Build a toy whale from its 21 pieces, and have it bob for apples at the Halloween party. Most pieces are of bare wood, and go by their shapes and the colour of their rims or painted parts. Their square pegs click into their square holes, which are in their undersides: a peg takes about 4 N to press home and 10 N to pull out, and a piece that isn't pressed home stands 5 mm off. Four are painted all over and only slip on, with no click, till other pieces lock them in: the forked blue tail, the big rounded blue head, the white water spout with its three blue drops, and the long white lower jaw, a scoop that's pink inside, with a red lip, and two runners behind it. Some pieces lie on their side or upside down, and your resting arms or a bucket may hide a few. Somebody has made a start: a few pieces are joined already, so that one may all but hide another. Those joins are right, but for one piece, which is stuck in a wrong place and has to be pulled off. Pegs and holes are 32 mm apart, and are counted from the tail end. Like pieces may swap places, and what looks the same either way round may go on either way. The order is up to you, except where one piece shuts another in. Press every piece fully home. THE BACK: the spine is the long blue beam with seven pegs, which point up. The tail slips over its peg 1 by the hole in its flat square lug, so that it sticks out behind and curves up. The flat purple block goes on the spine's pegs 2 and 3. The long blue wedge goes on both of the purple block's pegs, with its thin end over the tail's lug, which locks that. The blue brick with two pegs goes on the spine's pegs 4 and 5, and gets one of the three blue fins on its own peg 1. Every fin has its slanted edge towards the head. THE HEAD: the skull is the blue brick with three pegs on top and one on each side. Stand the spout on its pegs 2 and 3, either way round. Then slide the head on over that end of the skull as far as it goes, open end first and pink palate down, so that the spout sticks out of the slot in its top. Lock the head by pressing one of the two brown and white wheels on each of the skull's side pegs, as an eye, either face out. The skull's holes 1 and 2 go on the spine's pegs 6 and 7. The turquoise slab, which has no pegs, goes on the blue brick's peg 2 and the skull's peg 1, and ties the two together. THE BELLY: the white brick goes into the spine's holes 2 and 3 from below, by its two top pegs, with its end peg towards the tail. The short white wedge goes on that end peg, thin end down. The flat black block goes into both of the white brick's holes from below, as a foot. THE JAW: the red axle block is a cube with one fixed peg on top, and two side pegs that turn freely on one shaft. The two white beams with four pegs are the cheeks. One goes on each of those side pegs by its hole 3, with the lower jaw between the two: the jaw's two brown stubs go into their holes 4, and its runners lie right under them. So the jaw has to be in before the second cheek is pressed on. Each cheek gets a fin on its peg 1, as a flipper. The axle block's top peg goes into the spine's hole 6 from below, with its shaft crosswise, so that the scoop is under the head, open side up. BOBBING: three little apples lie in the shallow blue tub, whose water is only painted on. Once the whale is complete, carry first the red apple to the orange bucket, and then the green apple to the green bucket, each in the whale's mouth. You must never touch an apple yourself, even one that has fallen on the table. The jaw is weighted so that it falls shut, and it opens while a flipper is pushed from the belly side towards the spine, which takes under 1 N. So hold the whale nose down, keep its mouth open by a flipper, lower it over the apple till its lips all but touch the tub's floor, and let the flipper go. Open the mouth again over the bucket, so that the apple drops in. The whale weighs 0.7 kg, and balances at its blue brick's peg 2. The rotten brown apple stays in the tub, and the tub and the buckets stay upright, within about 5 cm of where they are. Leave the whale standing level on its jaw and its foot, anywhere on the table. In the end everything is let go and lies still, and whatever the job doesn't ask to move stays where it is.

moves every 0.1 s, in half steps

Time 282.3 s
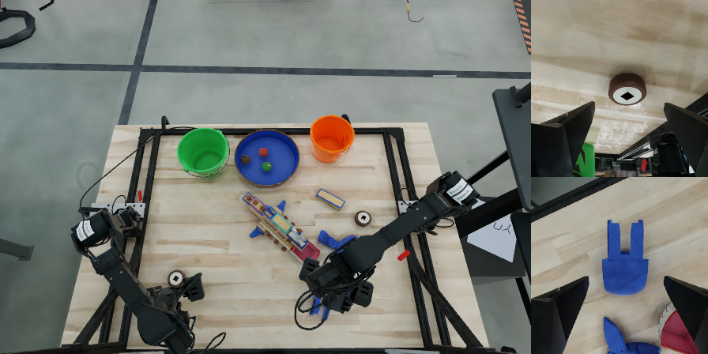C564 R536738274490596475407500536079 L426744280489587548403502474071

R501510497
hold
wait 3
R498512497
R497524495
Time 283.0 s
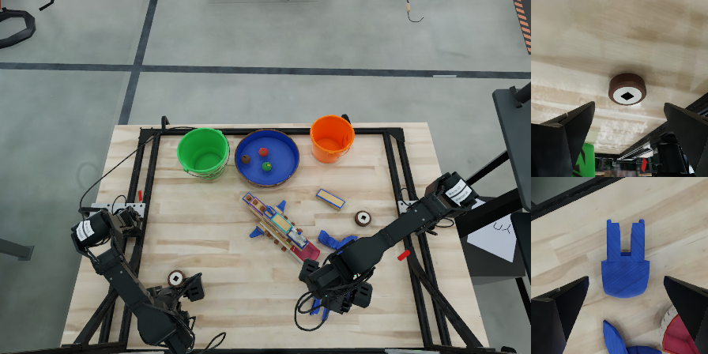C564 R535740273490596475407499536079 L426744280489587549403502474071

R498530492
R498530492
R495528491
R497516495
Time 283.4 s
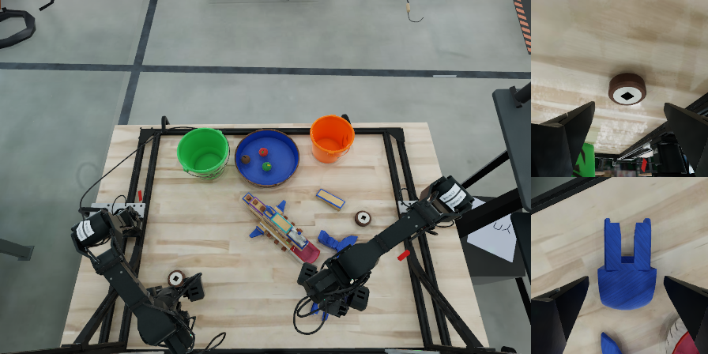C564 R535745272490596475407499536079 L426744280489587549403502474071

R499514498
R498514497
R498514497
R498510497
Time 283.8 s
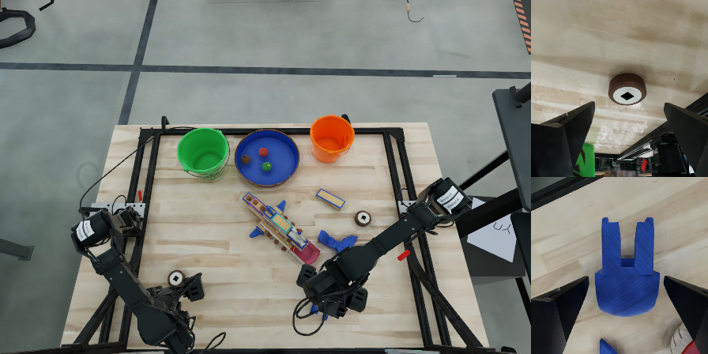C564 R535748271490596475407499536079 L426744280489587549403502474071

R500506500501500502465
R502502499500500500465
R500500500500500500476
R499498498500500500485
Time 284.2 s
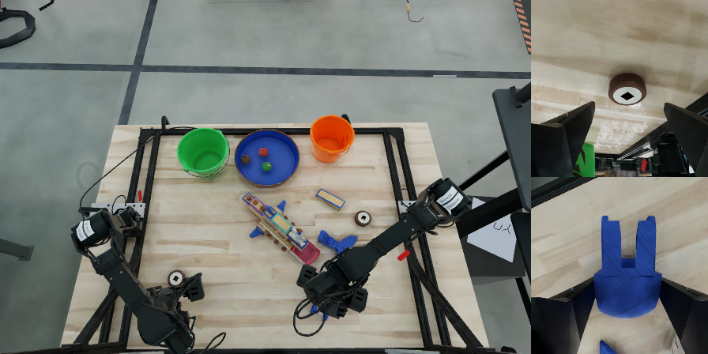C564 R535748271489596476407499536060 L426744280489587548403502474071

R501500497500500500485
R500500500500500500485
R503468510
R508434516
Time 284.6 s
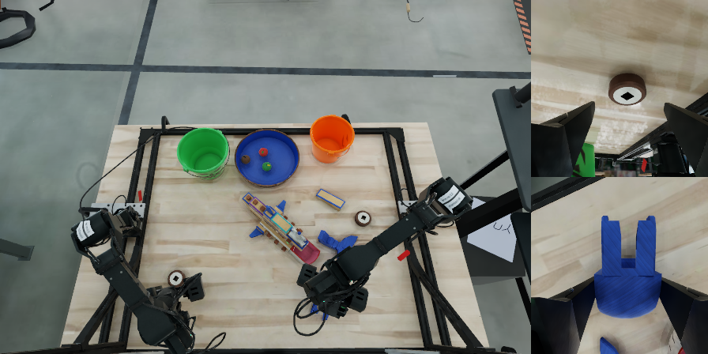C564 R535745272489596476407499537060 L426744280489587548403502474071

R508418521
R511420522
R510420520
R510420520
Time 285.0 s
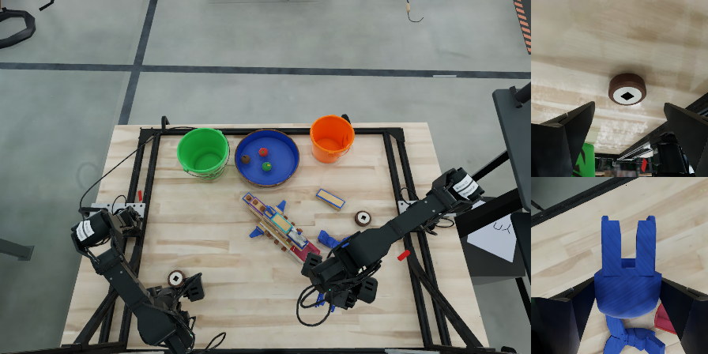C564 R537728276490596476407499537060 L426744280489587548403502474071

R507452512
R502484503
hold
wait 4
R500504504500516500490
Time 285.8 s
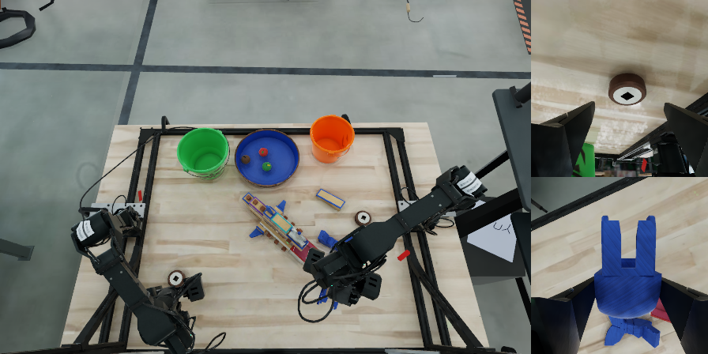C564 R537724277489596476407499537060 L426744280489587548403502474071

R498506508500532500490
R496508512500540500490
R496506512500540500490
R498506513500540500490
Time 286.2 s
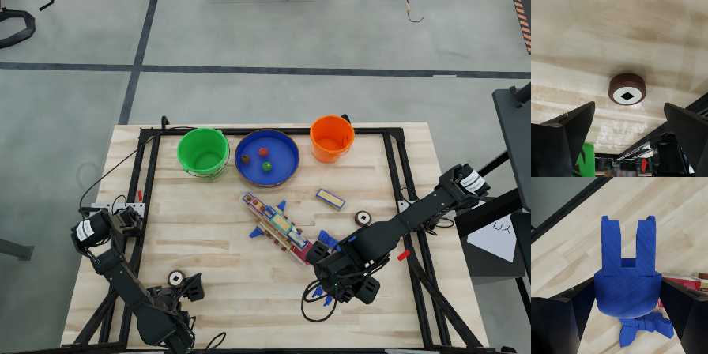C564 R536726280483596480420499560060 L426744280489587548403502474071

R498508513500540500490
R497508514498540501490
R497506514498540501490
R498506513499540498490
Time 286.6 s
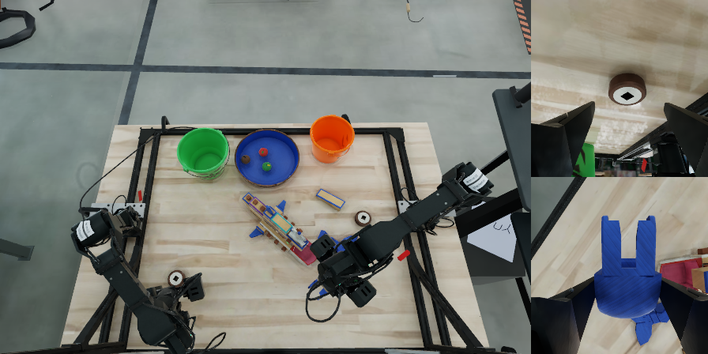C564 R536727283478596484440499580060 L426744280489587548403502474071

R497506514500540500490
R496506512500540500490
R498508513500540500490
R497506514500538500490
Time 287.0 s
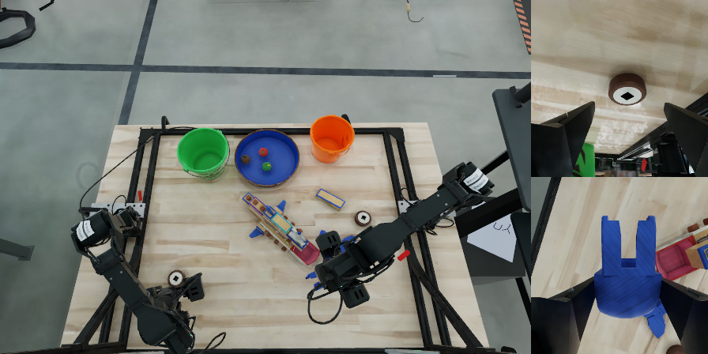C564 R536728285475596491464499593060 L426744280489587549403502474071

R498508513500538500490
R497506511500540500490
R498506513500540500490
R497506514498540501490
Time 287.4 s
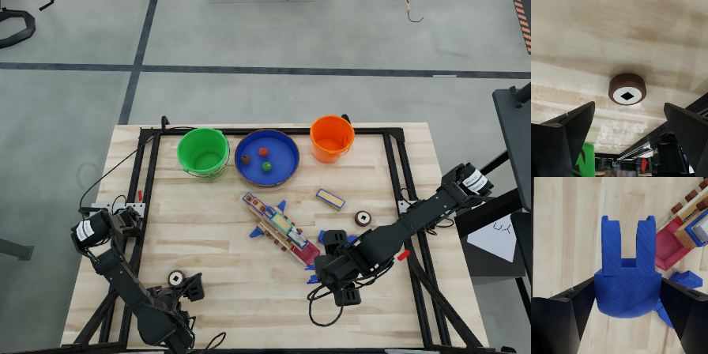C564 R536729288473596498490499599060 L426744280489587549403502474071

R497506514498540501490
R500510512499538498490
R498508513501536497490
R500506507500524500490
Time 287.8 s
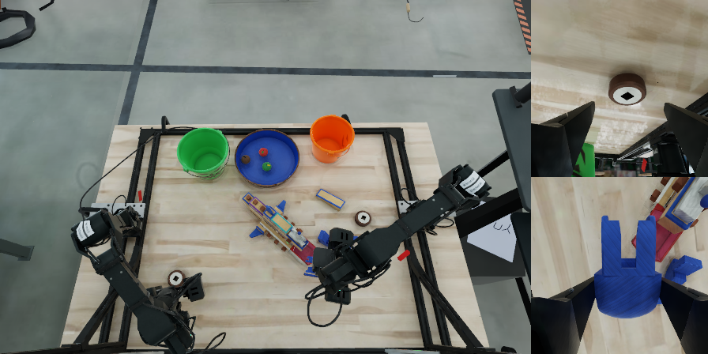C564 R536731290474596505516499599060 L426744280489587549403502474071

R500504507500522500490
R499504510500524500490
R498502508500526500490
R498504508500524500490
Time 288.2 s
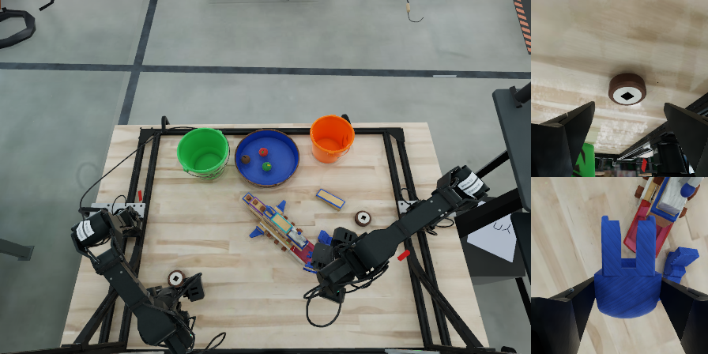C564 R536731292475596509531499595060 L426744280489587549403502474071

R498504508500526500490
R500504507500526500490
R498504508500528500490
R498504508500528500490
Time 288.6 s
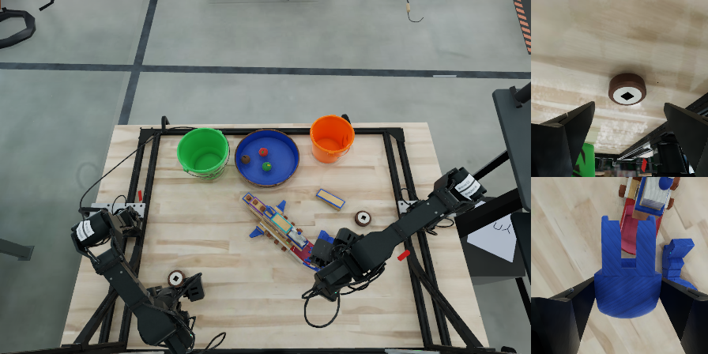C564 R536732293477596513548499588060 L426744280489587549403502474071

R499504510500526500490
R499504510500524500490
R498504508500526500490
R500504507500526500490
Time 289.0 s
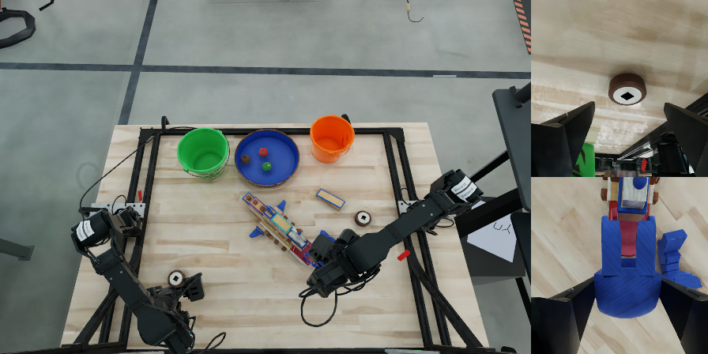C564 R536733295480596517563499578060 L426744280489587549403502474071

R500502504500516500490
hold
hold
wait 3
R495506503
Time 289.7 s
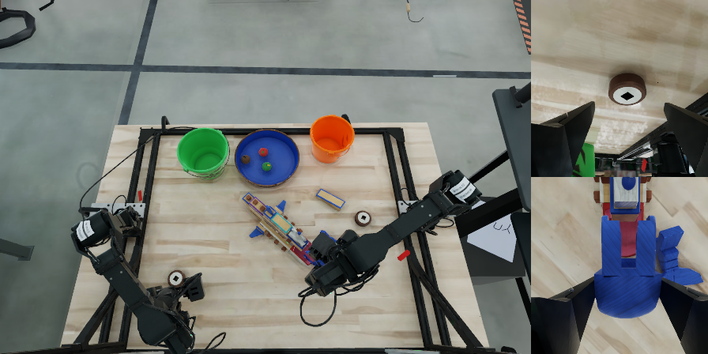C564 R536734295481596518567499575060 L426744280489587549403502474071

R488512507
R489514509
R494508506
hold
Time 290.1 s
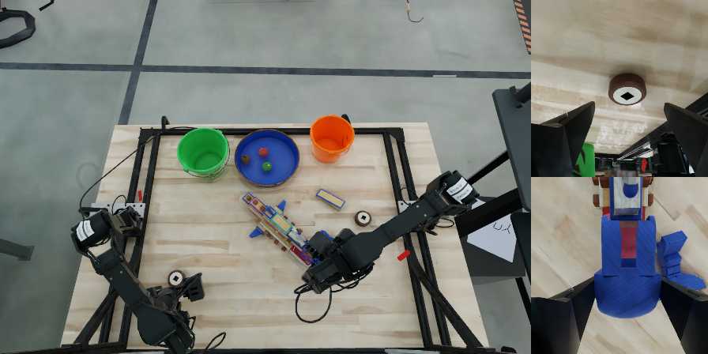C564 R534735297481596519567499574060 L426744280489587549403502474071

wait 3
R497500502
R494500506
R494500506
R494500506
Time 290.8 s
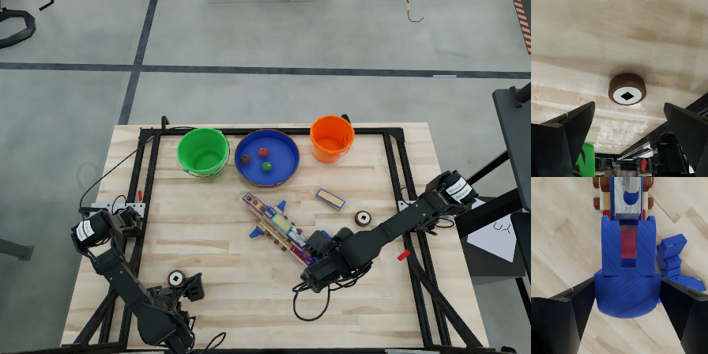C564 R533735298481596518567499574060 L426744280489587549403502474071

R492500507
R492500507
R493500504
R496502505
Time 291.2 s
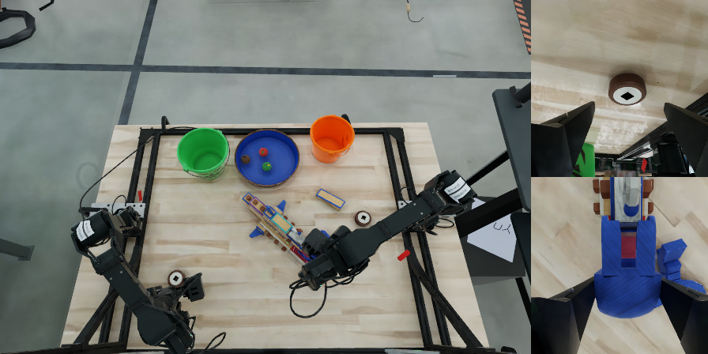C564 R532735299481596518567499575060 L426744280489587549403502474071

R496502505
R494500506
R494500506500498500490
R494500506
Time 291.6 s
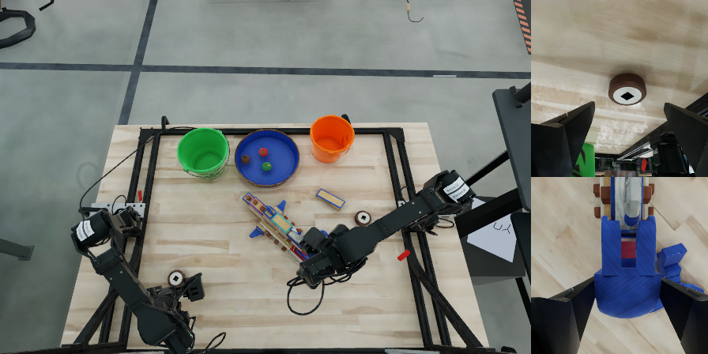C564 R530735300481596518566499575060 L426744280489587548403502474071

R494500506
R495500508
R492502507
R496500505
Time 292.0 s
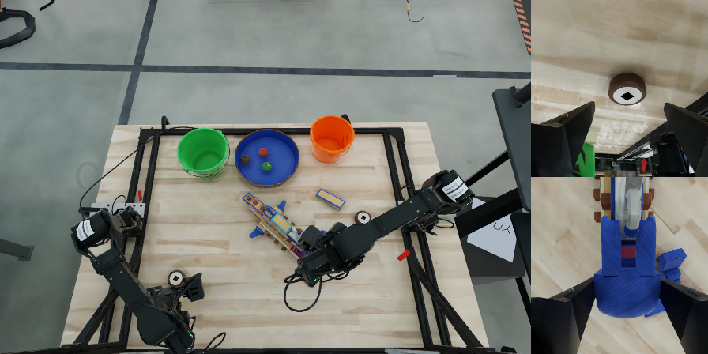C564 R529735301481596518566499575060 L426744280489587548403502474071

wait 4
R500500500
R497502502
R494500506
R494500506
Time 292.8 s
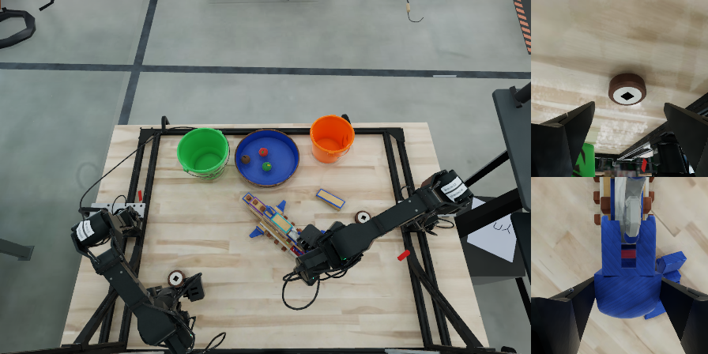C564 R529735302481596518566499575060 L426744280489587548403502474071

R492500507
R493500504
R493502504
R497506502
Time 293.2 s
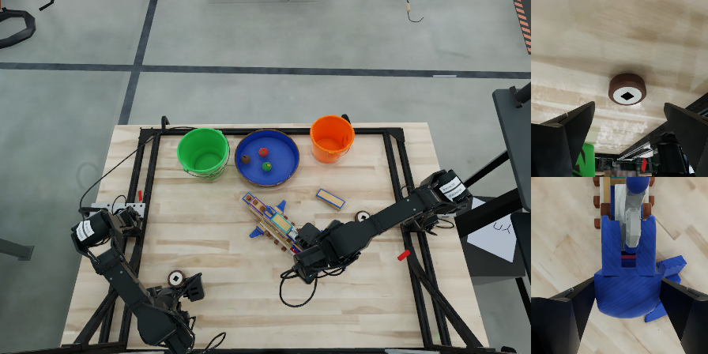C564 R527736303481596518566499575060 L426744280489587548403502474071

R496506505
R494504506
R495502508
R493498504
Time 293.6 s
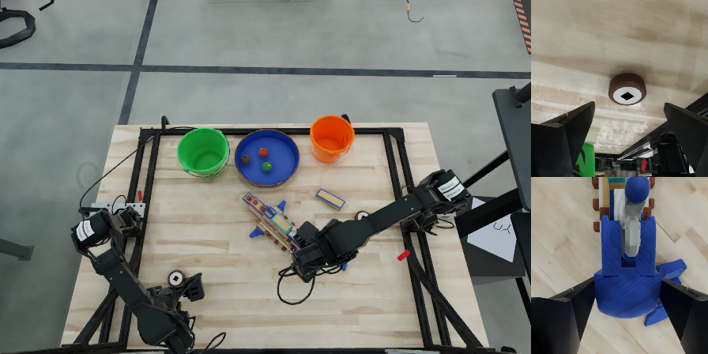C564 R526736304481596518566499575060 L426744280489587549403502474071

R493500504
R494500506
R493500504
R492500507
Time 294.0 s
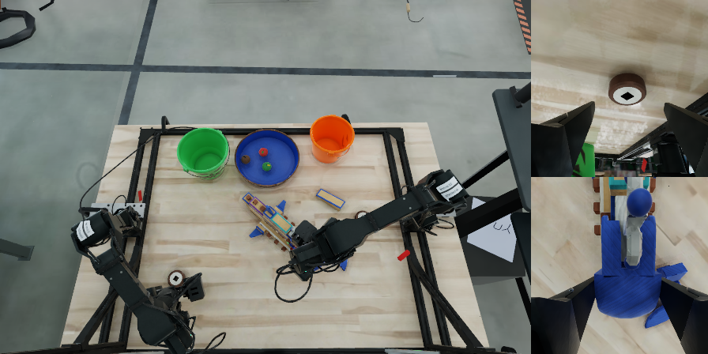C564 R525736305481597518566499575060 L426744280489587549403502474071

R492498507
R492498507
R491498505
R492498507
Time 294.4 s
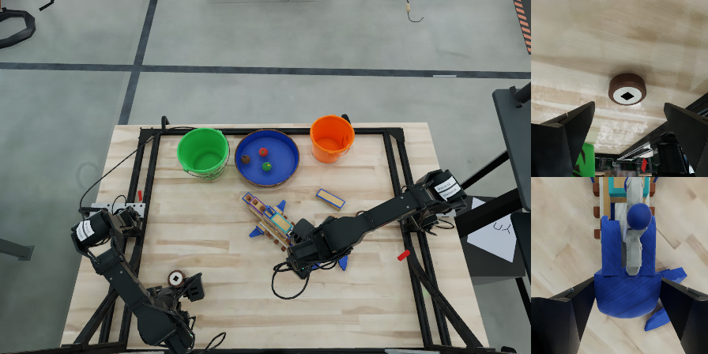C564 R524736306481597518566499575060 L426744280489587548403502474071

R491500508
R491498508
R493500504
R495498503
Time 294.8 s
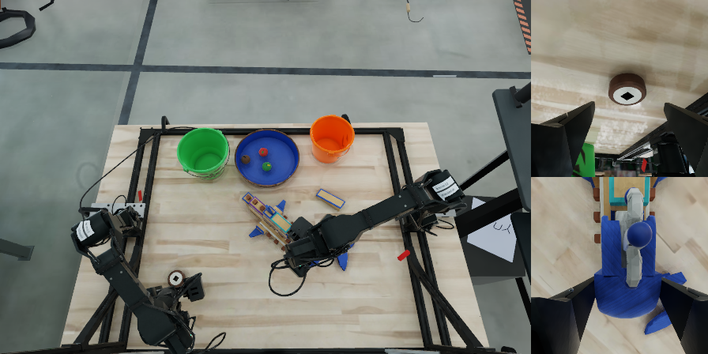C564 R523736307481597518566499575060 L426744280489587548403502474071

R494500506
R492498507
R492500507
R491498508
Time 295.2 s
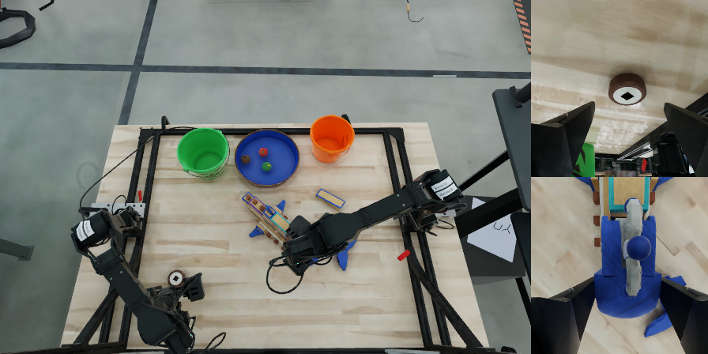C564 R522736308481597518566499575060 L426744280489587548403502474071

R491498508
R495498503
R497500502
hold
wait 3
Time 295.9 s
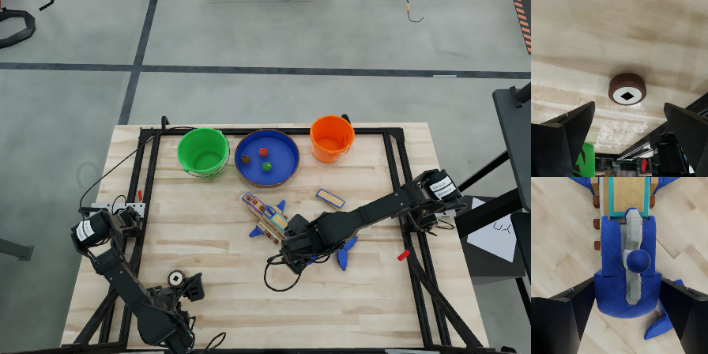C564 R521736309481597518566499575060 L426744280489587548403502474071

R500500500501500502519
R499498498501500502519
R501490497500500500515
R504482495
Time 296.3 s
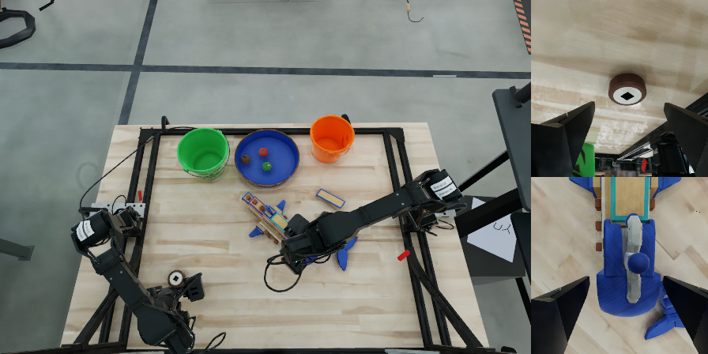C564 R521735309480596518566499575077 L426744280489587548403502474071

R507476496
R509476495
R507474496
R507474496
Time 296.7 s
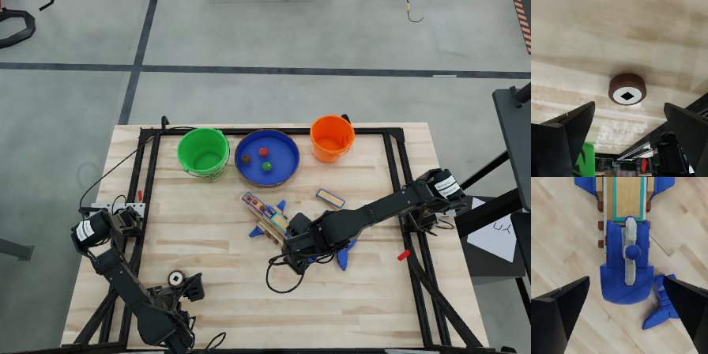C564 R522730308481596518566499575077 L426744280489587548403502474071

R505484497
R502496499
hold
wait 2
L499510505
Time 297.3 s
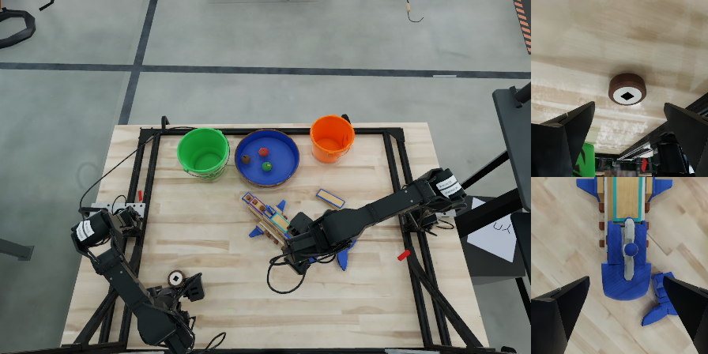C564 R522728307480596518566499575077 L426744281489587548403502474071

L498520513503500501500
L498526515
L499516510
L498516508
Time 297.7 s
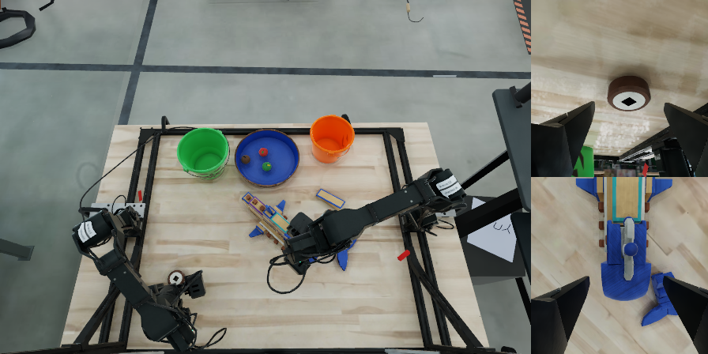C564 R522728307481596518566499575077 L425748283488586549404502474071

L497520511
L499516510
L498514508
L497514507
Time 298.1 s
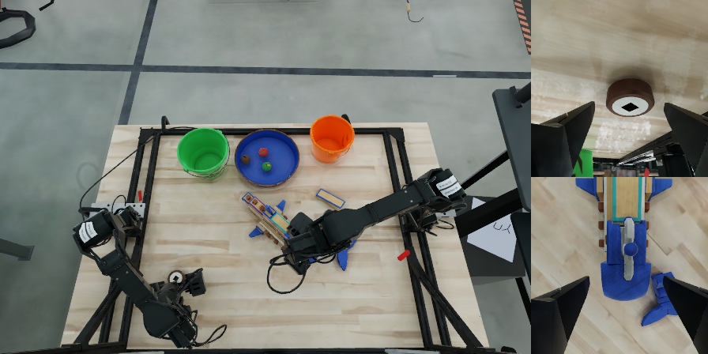C564 R522728307481596518566499575077 L425751285488586549404502474071

L497512507
L499508505
L501504502502500499464
L500502500502500499464
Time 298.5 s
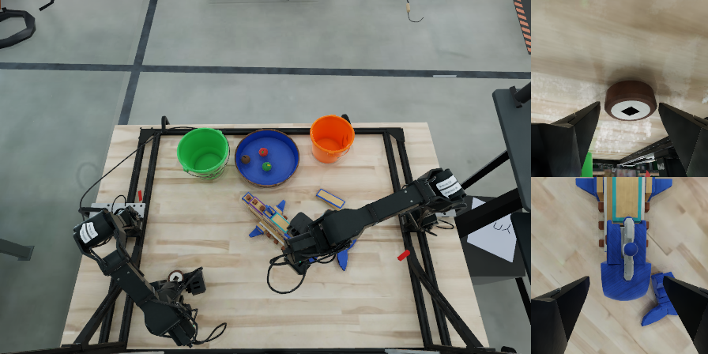C564 R522728307481596518566499575077 L424753285488586550403502474055

L500500500500500500476
L500500500500500500486
L500500500500500500486
L500500500500500500486
L500482500
L500464500
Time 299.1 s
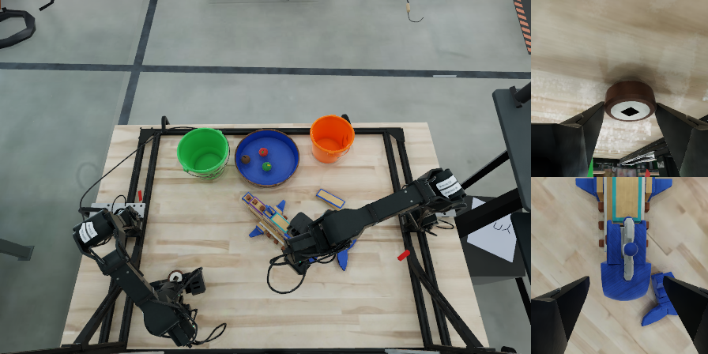C564 R522728307481596518566499575077 L425751285489586550403502474051

L500456500
L498456501
L500474500
L500490500
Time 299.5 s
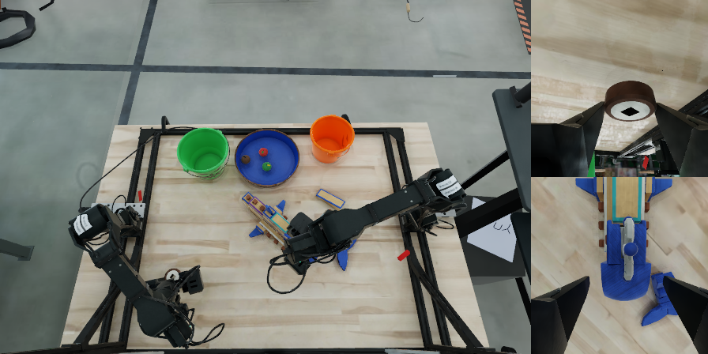C564 R522728307481596518566499575077 L424744285489586550403502474051

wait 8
R500498500498502501500
R500496504489512502500
R502494511480526502500
R501490513472538503500
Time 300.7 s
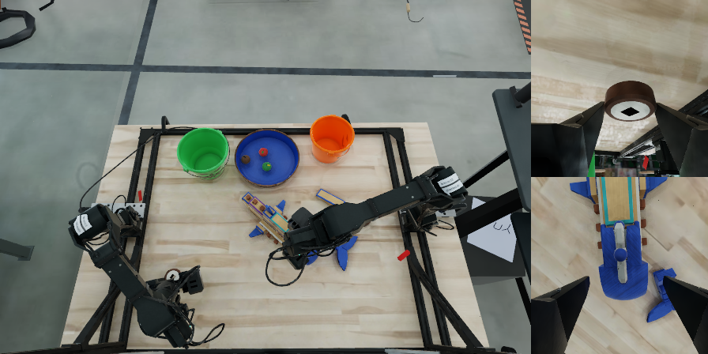C564 R522727309481598512574506567077 L424744285489586550403502474051

R498482515464548506500
R498476520455556503500
R498470520451562504500
R499466522447566501500
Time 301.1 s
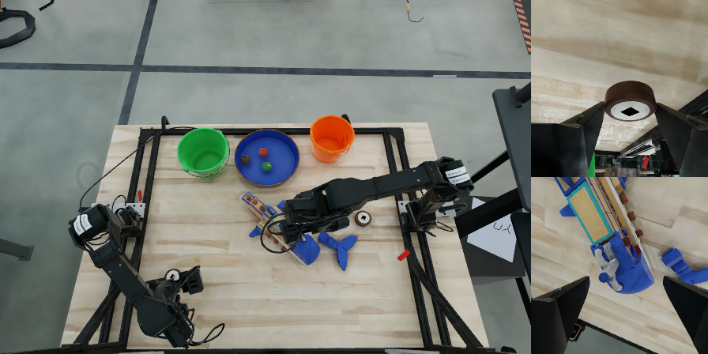C564 R522723312479597490593523528077 L424744285489586550403502474051

R498460524445566502500
R497452525443566502500
R499448526443564499500
R499446526443560499500
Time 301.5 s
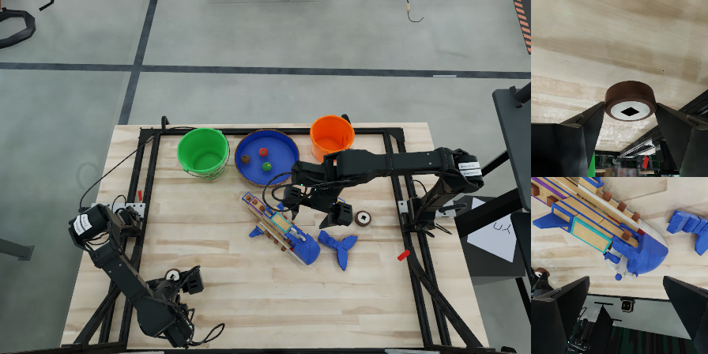C564 R521713316468589467594524474077 L424744285489586550403502474051

R501446525448554499500
R504450523450548498500
R504452523457540498500
R504460519464530498500
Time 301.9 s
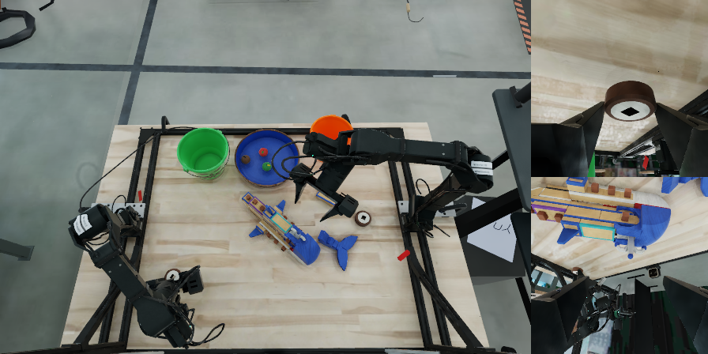C564 R521703320456576452580508440077 L424744285489586550403502474051

R503470512474522499500
R502482508484512500500
R502492503493504500500
hold
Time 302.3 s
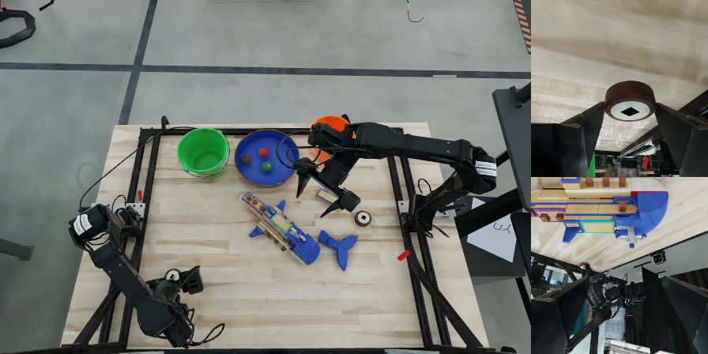C564 R521699321452571448575502433077 L424744285489586550403502474051

hold
hold
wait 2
R497508499
R492534502
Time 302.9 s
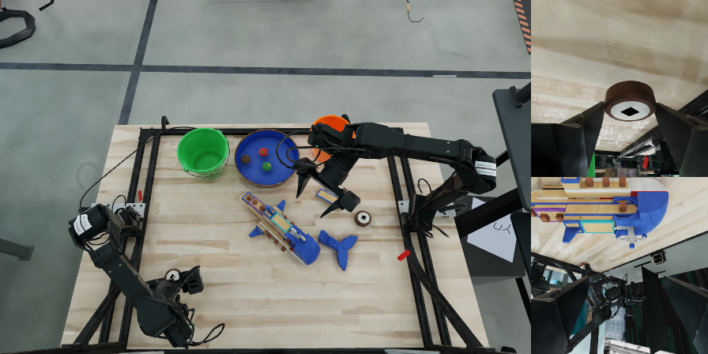C564 R521700321452571448575502434077 L424744285489586550403502474051

R488566503
R488592503
R492604502
R500606500
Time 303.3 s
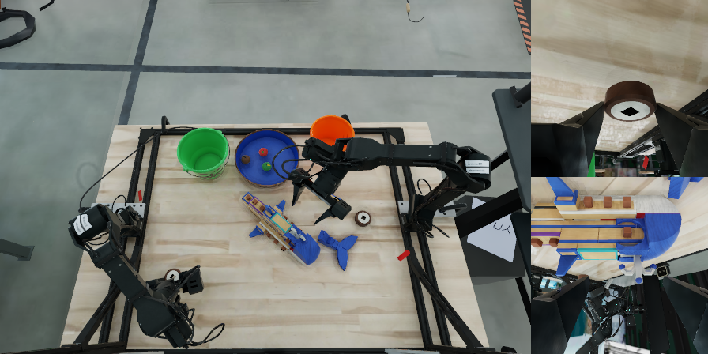C564 R519718322452571448575502434077 L424744285489586550403502474051

R508596498
R511578496
R510548497
R505520497
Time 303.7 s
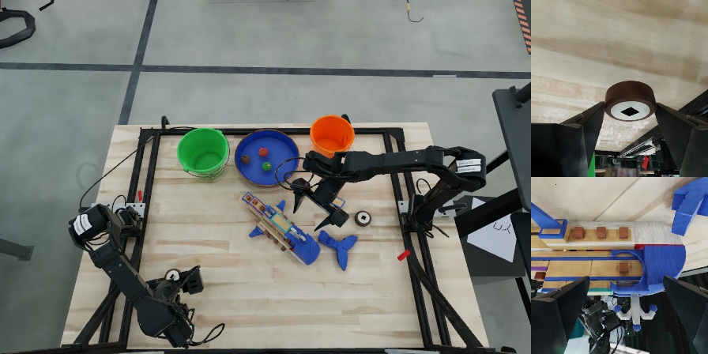C564 R521731321452571448575502434077 L424744285489586550403502474051

R502504499
hold
hold
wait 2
R498506497502500499460
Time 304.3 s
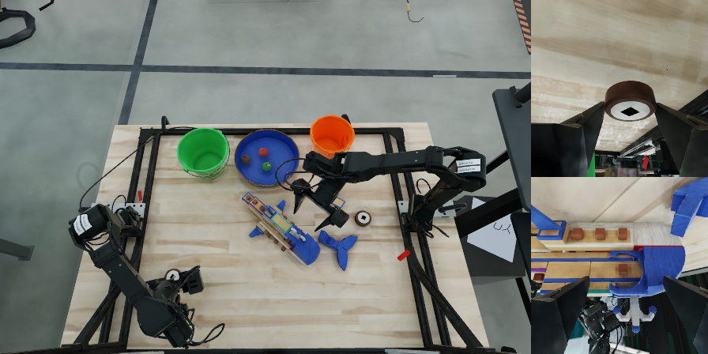C564 R521732321453571448575502434071 L424744285489586550403502474051

R491510493501502502460
R490514492500502500468
R491512493500500500487
R492510495
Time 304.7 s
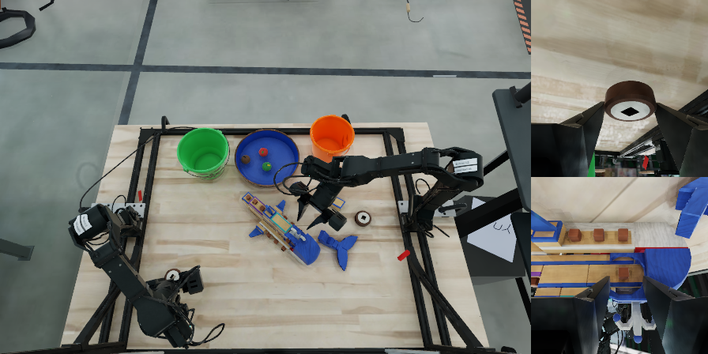C564 R520734320452571449574502433034 L424744285489586550403502474051

R493508497
R493506497
R495508496
R494508494
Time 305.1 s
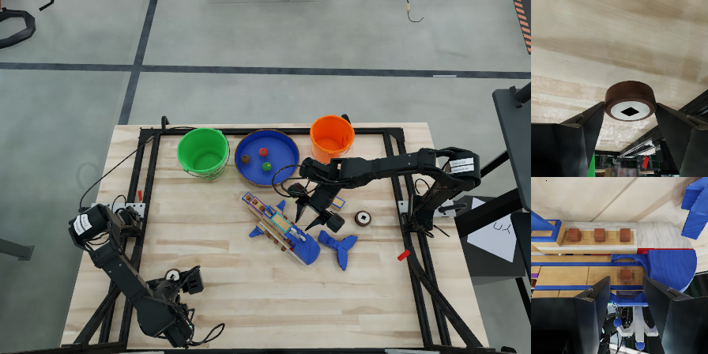C564 R519735319452571449575502434033 L424744285489586550403502474051

R495508496
R496508493
R495508496
R498506497
